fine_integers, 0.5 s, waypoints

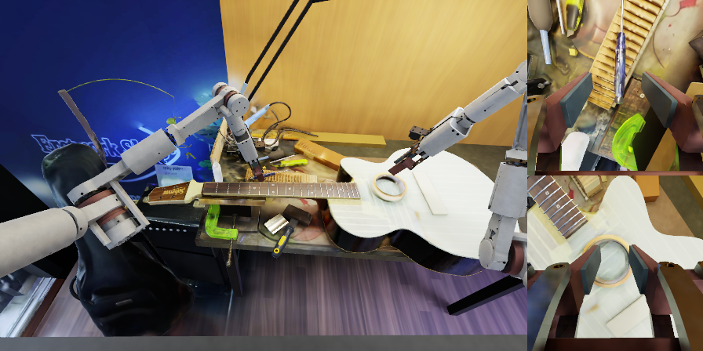R 585 -368 206, 22 26 -94, 76 -65 0, 33. L 677 13 82, 9 -25 -96, -95 -32 0, 56. Base. Head 0 48. Camera 113 -1 696, 67 -1 -75, 0 -100 0
58527,-36847,20573,-26872,-12394,-4736,3321,67714,1256,8167,24065,-17339,3328,5632,0,0,0,2,8363

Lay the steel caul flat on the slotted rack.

58521,-36844,20571,-26860,-12422,-4738,3426,63667,525,17597,25650,-15111,3816,5811,-3,0,2,-2,8348
